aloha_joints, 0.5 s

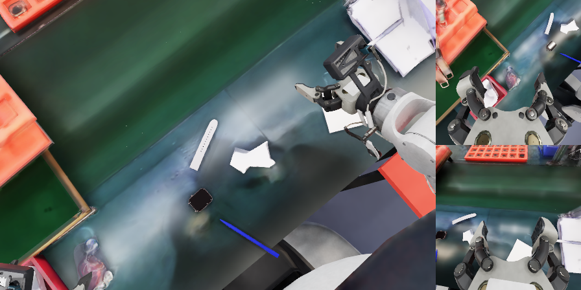R joints -127 -75 110 -135 -66 -9 29, 342 -313 166, 89 10 -45, 11 -99 -1, 98. L joints 105 -63 -111 -128 38 -40 -67, 338 260 189, 52 -51 -69, -70 -72 1, 106. Camera 230 6 909, 15 -12 -98, -62 -78 0
[1.835, -1.098, -1.936, -2.231, 0.664, -0.704, -1.171, 0.88, -2.210, -1.312, 1.917, -2.358, -1.150, -0.149, 0.514, 0.81]

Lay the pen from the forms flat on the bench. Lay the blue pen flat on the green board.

[1.692, -0.826, -1.647, -2.180, 0.579, -0.780, -1.146, 0.79, -2.140, -1.341, 1.934, -2.315, -1.180, 0.027, 0.693, 0.65]
